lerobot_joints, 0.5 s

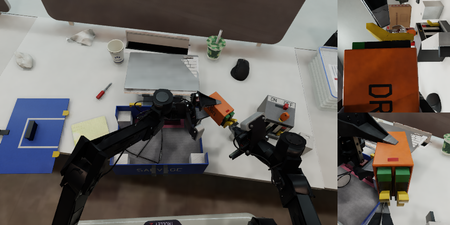R joints -6 51 36 -12 -36 -14, 303 -233 209, 78 51 -36, 54 -84 -3, 0. L joints -40 128 91 35 46 92, 381 -187 208, 5 -100 0, -1 0 -100, 68. Camera 4 8 850, 49 -5 -87, -4 -100 4
{"right_j1.pos": -5.6, "right_j2.pos": 50.8, "right_j3.pos": 35.8, "right_j4.pos": -11.5, "right_j5.pos": -35.9, "right_j6.pos": -14.5, "right_grip.pos": 0, "left_j1.pos": -40.2, "left_j2.pos": 127.9, "left_j3.pos": 91.4, "left_j4.pos": 35.3, "left_j5.pos": 46.2, "left_j6.pos": 91.6, "left_grip.pos": 77}

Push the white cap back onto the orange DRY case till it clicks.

{"right_j1.pos": -21.2, "right_j2.pos": 44.2, "right_j3.pos": 34.2, "right_j4.pos": -24.0, "right_j5.pos": -43.5, "right_j6.pos": -23.4, "right_grip.pos": 18, "left_j1.pos": -40.4, "left_j2.pos": 128.0, "left_j3.pos": 91.8, "left_j4.pos": 34.9, "left_j5.pos": 46.7, "left_j6.pos": 91.6, "left_grip.pos": 31}
